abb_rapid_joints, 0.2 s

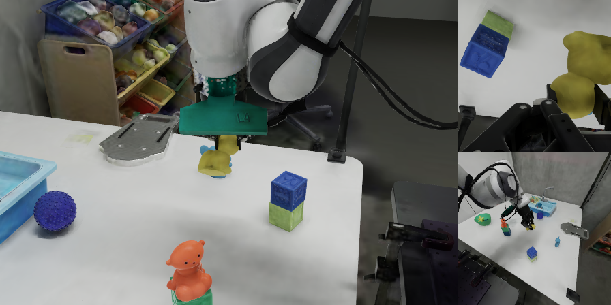R joints 5 20 -22 -131 -37 154 100, 521 -207 211, 3 -40 -91, 99 14 -2, 37. Camera 333 551 644, 21 -84 -50, -97 -24 0
MoveAbsJ [5.1,20.4,-22.2,-131.0,-36.9,153.7,99.9], vmax, fine, tool0;
g_MoveTo 37.0;

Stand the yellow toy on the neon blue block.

MoveAbsJ [13.2,20.0,-27.0,-130.8,-43.8,143.0,118.0], vmax, fine, tool0;
g_MoveTo 0.7;
